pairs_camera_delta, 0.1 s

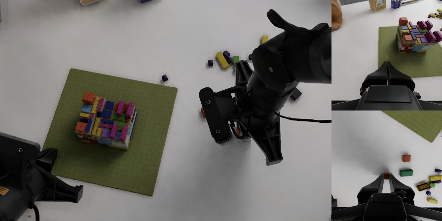R 130 30 716, -4 41 91, -24 -89 39, 14. L -184 73 709, 23 -38 90, 96 26 -14, 0. Camera 688, -2 -40 -92

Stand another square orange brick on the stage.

R: position x=+0 y=+1 z=-1 rotation rx=-0.1 ry=-0.1 rz=+0.1 grip=-10 | L: position x=-1 y=+5 z=+3 rotation rx=-1.8 ry=-0.3 rz=+0.1
